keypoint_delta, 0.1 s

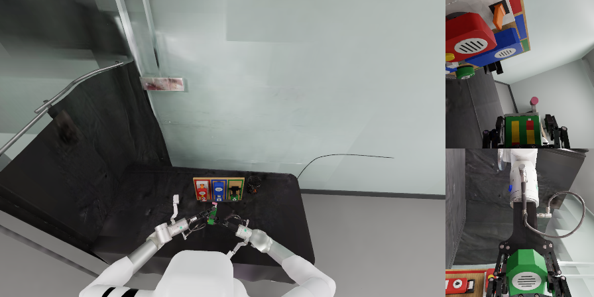R -40 1003 441, -91 -22 34, 13 -95 -28, 52. L -47 989 475, 88 -2 47, 13 -95 -29, 63. Camera 1186, 1 74 68, 100 -1 0

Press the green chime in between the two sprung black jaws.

R500499500501483495498513504 L496501498501496498499505501
